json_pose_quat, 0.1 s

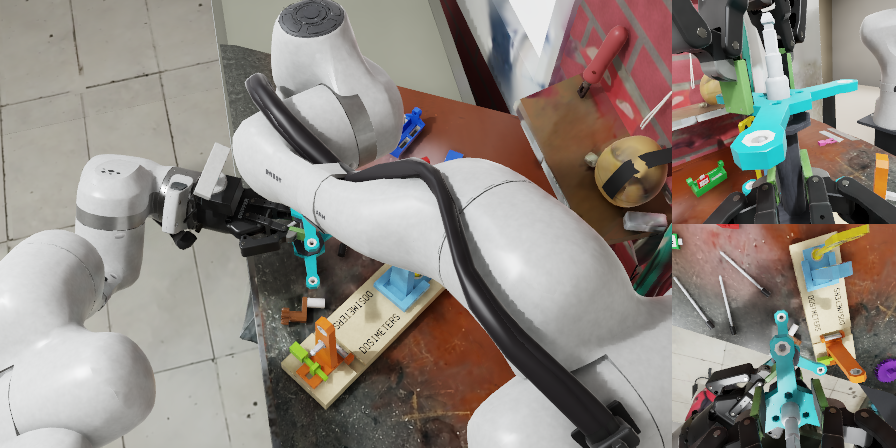R 587 -60 289, 1 1 -100, -92 -39 -1, 47. L 581 -45 219, -50 -87 0, -87 50 0, 23. Camera 2 62 1208, 50 -13 -86, -25 -97 0
{"right": {"position": [0.587, -0.060, 0.289], "rotation": [0.006, -0.833, 0.553, -0.003], "gripper": 0.047}, "left": {"position": [0.581, -0.045, 0.219], "rotation": [0.613, 0.354, -0.610, 0.355], "gripper": 0.023}}

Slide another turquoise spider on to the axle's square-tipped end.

{"right": {"position": [0.587, -0.060, 0.283], "rotation": [0.007, -0.833, 0.553, -0.003], "gripper": 0.007}, "left": {"gripper": 0.000}}
